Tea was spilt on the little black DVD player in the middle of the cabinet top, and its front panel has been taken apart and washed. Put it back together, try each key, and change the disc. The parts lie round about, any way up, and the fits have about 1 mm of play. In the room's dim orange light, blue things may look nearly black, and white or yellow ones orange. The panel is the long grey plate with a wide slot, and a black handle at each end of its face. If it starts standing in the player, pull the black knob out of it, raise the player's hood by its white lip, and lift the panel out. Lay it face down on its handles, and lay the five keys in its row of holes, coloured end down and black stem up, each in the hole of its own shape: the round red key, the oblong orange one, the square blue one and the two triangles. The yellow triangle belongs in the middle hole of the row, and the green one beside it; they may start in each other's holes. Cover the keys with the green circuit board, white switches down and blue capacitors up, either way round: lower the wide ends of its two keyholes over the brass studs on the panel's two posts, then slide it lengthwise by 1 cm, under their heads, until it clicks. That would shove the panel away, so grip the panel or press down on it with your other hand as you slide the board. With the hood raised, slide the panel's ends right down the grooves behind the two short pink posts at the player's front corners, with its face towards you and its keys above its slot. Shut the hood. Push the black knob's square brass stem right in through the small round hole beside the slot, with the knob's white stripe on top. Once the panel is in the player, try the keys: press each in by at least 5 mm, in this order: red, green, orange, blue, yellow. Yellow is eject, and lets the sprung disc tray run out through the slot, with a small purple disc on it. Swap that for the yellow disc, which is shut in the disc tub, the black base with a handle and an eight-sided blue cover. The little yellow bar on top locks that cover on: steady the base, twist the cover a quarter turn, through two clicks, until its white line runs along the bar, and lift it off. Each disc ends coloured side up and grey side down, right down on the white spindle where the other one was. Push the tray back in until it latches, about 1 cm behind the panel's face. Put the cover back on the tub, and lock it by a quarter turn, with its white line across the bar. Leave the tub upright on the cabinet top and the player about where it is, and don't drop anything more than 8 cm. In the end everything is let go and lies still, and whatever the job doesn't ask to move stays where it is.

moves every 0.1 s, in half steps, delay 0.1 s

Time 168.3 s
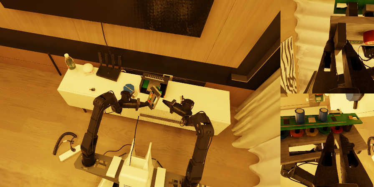C559 R542784405427524565517597484004 L518798405598517508517402500008

R493522496515512470500 L486496520529486518493
R492526500515512470500 L486496520527486518493
R492528502515510468500 L487496522527484518493
R492530502515508468500 L489496521527486520493
